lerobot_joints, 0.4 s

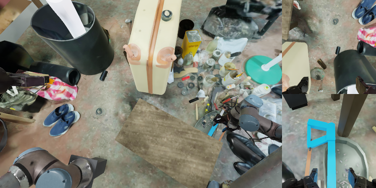R joints 69 -47 121 -139 -87 5, 398 -400 130, -38 19 -90, 44 90 0, 62. L joints 72 -127 113 -102 -81 -16, 369 462 730, 48 0 -88, -1 100 0, 87. Camera 228 31 1129, 31 13 -94, 17 -98 -8
{"right_j1.pos": 69.1, "right_j2.pos": -47.0, "right_j3.pos": 121.2, "right_j4.pos": -138.5, "right_j5.pos": -87.5, "right_j6.pos": 5.2, "right_grip.pos": 70, "left_j1.pos": 71.8, "left_j2.pos": -127.5, "left_j3.pos": 112.7, "left_j4.pos": -102.3, "left_j5.pos": -81.1, "left_j6.pos": -16.4, "left_grip.pos": 100}

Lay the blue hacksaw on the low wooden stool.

{"right_j1.pos": 69.5, "right_j2.pos": -39.8, "right_j3.pos": 126.2, "right_j4.pos": -155.6, "right_j5.pos": -87.7, "right_j6.pos": 6.2, "right_grip.pos": 55, "left_j1.pos": 71.8, "left_j2.pos": -127.5, "left_j3.pos": 112.7, "left_j4.pos": -102.3, "left_j5.pos": -81.1, "left_j6.pos": -16.4, "left_grip.pos": 100}
